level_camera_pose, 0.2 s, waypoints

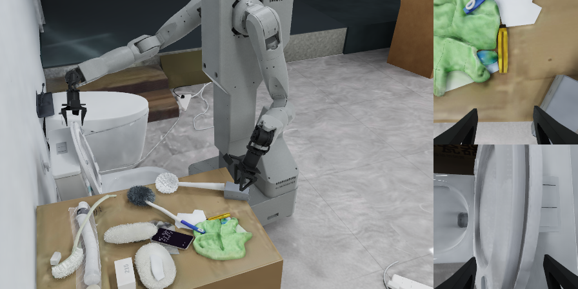R -660 1023 1668, 4 85 -53, -92 -17 -35, 64. L 88 1044 1251, -39 88 -26, -26 17 95, 53. Base. Head 9 58. Camera 1814, 0 56 83, 100 0 0
R335756667504585447408483465064 L522761563461588474474517595053 B500500500 E500500

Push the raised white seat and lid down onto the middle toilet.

R335756667504585447408483465065 L520767560460588475475515596055 B500500501
